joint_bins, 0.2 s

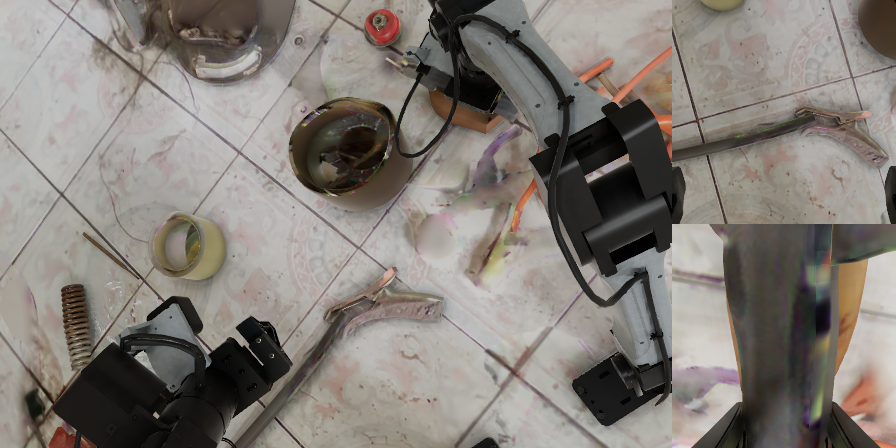R joints -10 123 105 -69 -3 -36, 425 -228 91, 6 4 -100, 44 -90 -1, 38. L joints 12 78 97 -84 6 11, 276 208 310, 45 0 -90, 0 -100 1, 98. Camera 118 -82 868, 34 17 -92, -53 -77 -34

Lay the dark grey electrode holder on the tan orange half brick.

128 128 127 129 128 128 0 128 128 128 128 128 128 255
